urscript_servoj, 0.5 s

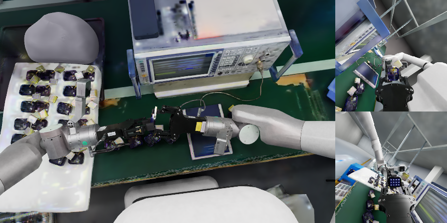R joints 51 48 -100 -95 7 -49 -19, 326 25 194, 17 96 23, 77 -27 57, 48. L joints -64 62 104 -98 -108 6 -59, 319 49 204, 1 -99 11, -57 8 82, 39. Camera 117 28 861, 33 -5 -94, -15 -99 0
servoj([0.8852, 0.8297, -1.7404, -1.6555, 0.1172, -0.8500, -0.3250]) # right
rq_move(82) # right
servoj([-1.1096, 1.0885, 1.8224, -1.7182, -1.8883, 0.1093, -1.0307]) # left
rq_move(112) # left

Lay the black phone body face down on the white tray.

servoj([0.8708, 0.8530, -1.7393, -1.6484, 0.0967, -0.8844, -0.3392]) # right
rq_move(23) # right
servoj([-1.1226, 1.1158, 1.8222, -1.6932, -1.8789, 0.1376, -1.0754]) # left
rq_move(152) # left
